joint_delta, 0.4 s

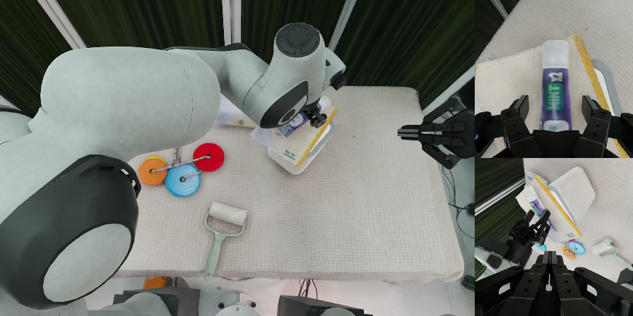R joints 27 -48 -50 -149 15 123 2, 400 -293 368, 32 68 -66, -83 -12 -54, 1. L joints 4 20 -39 -118 13 151 -35, 536 -133 200, 19 -25 -95, -79 -61 0, 62. Camera 113 18 871, 38 3 -92, 7 -100 0

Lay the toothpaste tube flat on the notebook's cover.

R500500500500500500500499 L545431457487432453543500
